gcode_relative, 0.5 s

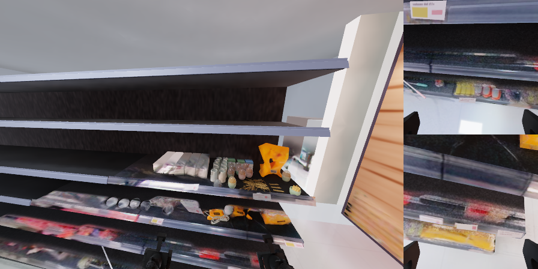R 589 -301 -252, 76 -10 -64, 0 -99 15, 89. L 597 284 -248, 77 9 -64, -1 -99 -16, 90. Base. Camera 138 60 522, 97 0 -23, 0 -100 0

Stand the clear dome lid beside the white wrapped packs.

T2 G91 G1 X0.0 Y0.0 Z0.0 A0.0 B0.0 C0.0 S89.4
M100 (base) 7.8 23.8 0.0
